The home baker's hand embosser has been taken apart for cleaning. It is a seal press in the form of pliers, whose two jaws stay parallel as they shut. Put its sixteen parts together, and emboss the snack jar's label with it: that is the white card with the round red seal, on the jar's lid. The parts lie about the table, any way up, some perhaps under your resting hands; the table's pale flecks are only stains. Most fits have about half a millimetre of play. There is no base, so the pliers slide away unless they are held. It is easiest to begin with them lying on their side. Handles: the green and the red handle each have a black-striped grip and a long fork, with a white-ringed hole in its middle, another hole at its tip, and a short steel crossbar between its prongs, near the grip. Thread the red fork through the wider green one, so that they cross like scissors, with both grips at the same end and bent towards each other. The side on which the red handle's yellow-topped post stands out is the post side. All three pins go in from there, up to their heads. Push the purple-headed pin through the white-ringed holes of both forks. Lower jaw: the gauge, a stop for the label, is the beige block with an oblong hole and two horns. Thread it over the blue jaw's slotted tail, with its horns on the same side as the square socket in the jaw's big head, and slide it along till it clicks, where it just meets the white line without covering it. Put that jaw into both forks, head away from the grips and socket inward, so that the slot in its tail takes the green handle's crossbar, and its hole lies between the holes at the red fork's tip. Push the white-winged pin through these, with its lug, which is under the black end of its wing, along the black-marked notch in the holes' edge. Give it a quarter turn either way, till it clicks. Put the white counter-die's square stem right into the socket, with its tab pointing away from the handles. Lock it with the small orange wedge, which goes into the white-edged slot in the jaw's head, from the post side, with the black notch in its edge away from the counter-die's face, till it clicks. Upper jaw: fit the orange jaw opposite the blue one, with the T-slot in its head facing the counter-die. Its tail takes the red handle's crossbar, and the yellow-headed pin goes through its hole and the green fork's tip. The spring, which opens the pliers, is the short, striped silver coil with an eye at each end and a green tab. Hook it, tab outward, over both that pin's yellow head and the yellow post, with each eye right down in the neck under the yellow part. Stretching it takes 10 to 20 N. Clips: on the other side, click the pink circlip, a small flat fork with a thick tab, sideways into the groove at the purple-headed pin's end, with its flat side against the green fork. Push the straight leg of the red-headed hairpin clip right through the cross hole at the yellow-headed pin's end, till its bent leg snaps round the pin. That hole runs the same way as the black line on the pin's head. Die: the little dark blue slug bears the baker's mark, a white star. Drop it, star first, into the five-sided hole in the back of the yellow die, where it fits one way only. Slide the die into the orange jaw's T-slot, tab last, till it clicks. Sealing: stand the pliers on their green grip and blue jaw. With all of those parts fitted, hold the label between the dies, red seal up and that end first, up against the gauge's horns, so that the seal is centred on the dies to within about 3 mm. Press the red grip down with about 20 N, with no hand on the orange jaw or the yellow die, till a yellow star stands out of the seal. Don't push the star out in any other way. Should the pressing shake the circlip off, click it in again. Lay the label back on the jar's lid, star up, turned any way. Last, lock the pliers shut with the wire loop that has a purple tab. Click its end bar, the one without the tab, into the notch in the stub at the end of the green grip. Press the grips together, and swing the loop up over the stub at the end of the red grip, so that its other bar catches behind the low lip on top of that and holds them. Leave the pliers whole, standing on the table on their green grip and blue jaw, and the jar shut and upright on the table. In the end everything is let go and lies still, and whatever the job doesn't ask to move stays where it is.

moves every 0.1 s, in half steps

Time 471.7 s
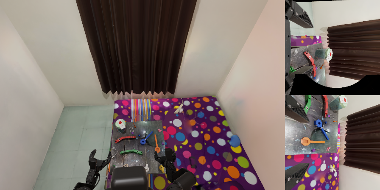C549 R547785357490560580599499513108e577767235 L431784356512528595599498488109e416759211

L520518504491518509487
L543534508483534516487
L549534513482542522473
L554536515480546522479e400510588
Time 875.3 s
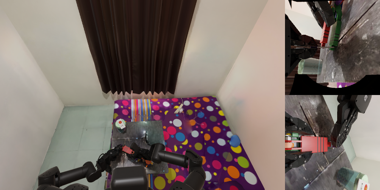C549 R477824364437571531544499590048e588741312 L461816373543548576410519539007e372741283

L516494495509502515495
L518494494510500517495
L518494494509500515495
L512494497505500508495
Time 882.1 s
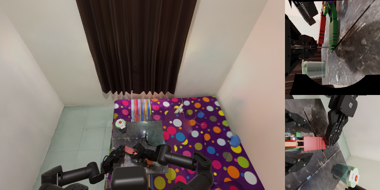C549 R485813362433566533543499590061e598735306 L465815371539548579409506541007e374743285

R563464490 L494500503
R568460498 L496500502
R566462496 L496500502
R542482496 L496500502
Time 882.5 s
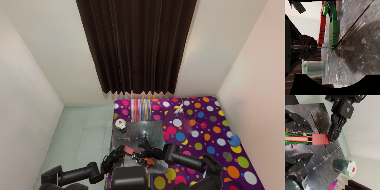C549 R496804362433566534544499590061e606727300 L465815371538548579409506541007e374743285

R518500496 L496502502
R505508491 L496502502
R505510493
R505510493
R505510493
R505510493
R505510493
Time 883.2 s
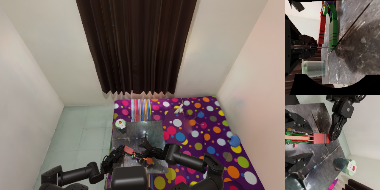C549 R497803362433566533544499590061e607726299 L465815371538548579409506541007e374743285

R506508495
R504506496
R504506498
R504506498
R504506498
R504506498
R504506498
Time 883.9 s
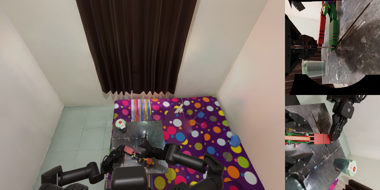C549 R497804361433566533543499590061e607726299 L465815371538548579409506540007e374743285

R502504498
R502502500
hold
L504498500503500506495
L506498497505500512495
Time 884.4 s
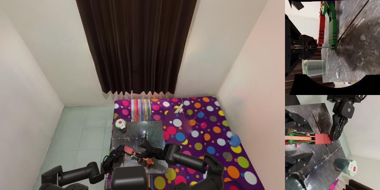C549 R497804361433567533543499590061e607726299 L464815371536548580408502540007e374743285

L510498495503502508495
L508500495
L508500495
L506500495
L506500497
L506500497
L506500495
L506500495
L506500495
L506500495
L506500495
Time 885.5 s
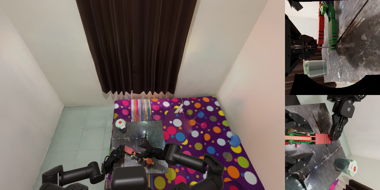C549 R497804361433567533543499590061e607726299 L464815371535548580408500540007e374743286

L504500498
hold
hold
L502500500500500500514
L502500500500500500506
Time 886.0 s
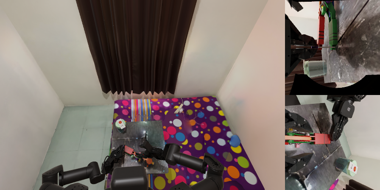C549 R497804361433567533543499590061e607726299 L465815371535548580409500540011e374743286

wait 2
L498504500
hold
L496496496
L493492491
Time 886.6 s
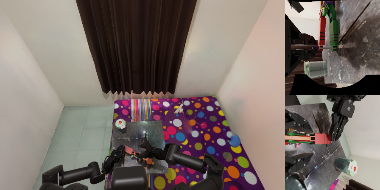C549 R497804361433567533543499590061e607726299 L465814370536548580409500541013e374743285

L488484479
L483478467
L470474463
L462474463
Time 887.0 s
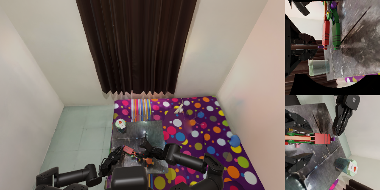C549 R497804361433567533543499590061e607726299 L461808365536548580409500541013e370738281

L462480479
L469486491
L474490498
L480492500
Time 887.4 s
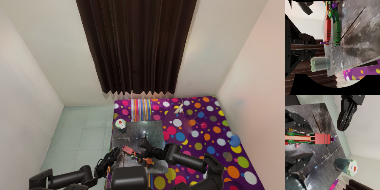C549 R497804361433567533543499590061e607726299 L456806362536548580409500541013e366733277

L482492502
L482492502
L482492504
L484492503
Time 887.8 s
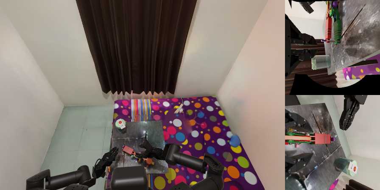C549 R497804361433567533543499590061e607726299 L453804362536548580409500541013e365730276

L486494503
L490496501
L494498503
hold
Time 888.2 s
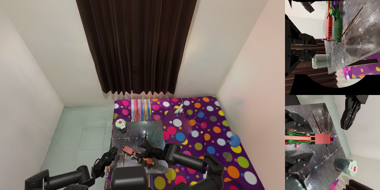C549 R497804361433567533543499590061e607726299 L452804362536548580409500541013e364730276

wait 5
L513510505
L529520507
L539524508498500500504
L537528509496500502500
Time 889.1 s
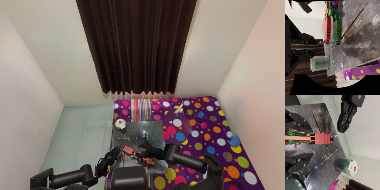C549 R497804361433567533543499590061e607726299 L457807364535549580408500540014e367734279

L537526509496498502505
L537522511
R495502488500498500500 L523514506
R490504479498498500500 L506506501
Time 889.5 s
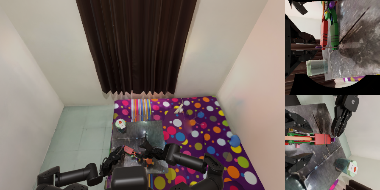C549 R497804360433567533543499590061e607727299 L463811366534550580408500540017e371740283

R485506473498496498500
R483506473
R465522491
R451542511
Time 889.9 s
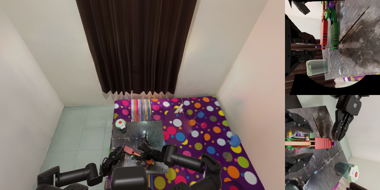C549 R492808358433568531542499591061e605729301 L463811366534550580408499539017e371740283

R447552517
R450550519
R457542514
R463534511
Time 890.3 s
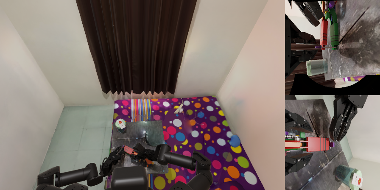C549 R484816361433568531542500591061e597736307 L463811366534550580408499540017e371740283

R471528511
R473524509
R480518506
R486512503
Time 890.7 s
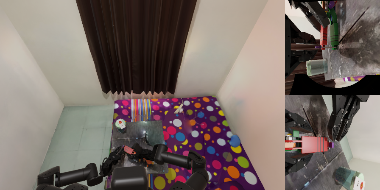C549 R479821364433568531542500591061e591740310 L463811366534550580408499539017e371740283

R492506501498500500460
R494500499498500500460
R496498500500500500460e499510494
R498498500500500500460e499510492
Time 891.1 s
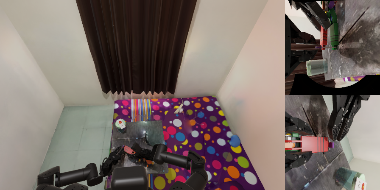C549 R479822364434568530542500591048e591741309 L463811366534550580408499539017e371740283

R496498500500500502460
R496498500500500502460
hold
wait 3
L503508512500502500500
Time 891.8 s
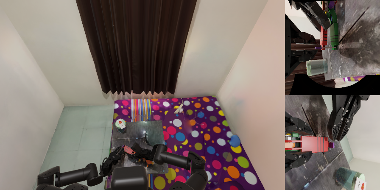C549 R479822364433568530542500591048e591742309 L463811366534550580408499539017e371740283

L508514521500504498500
L506514526
L506510524502502498500
L506504518
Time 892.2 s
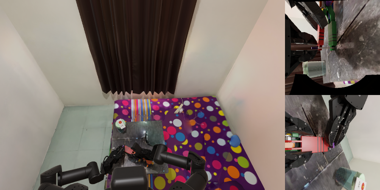C549 R479822364433568530542500591048e591742309 L464815370536550579409501542018e373742285

L501502514
L501498508500500500483
L500498504500500500483
L500498502500502500490
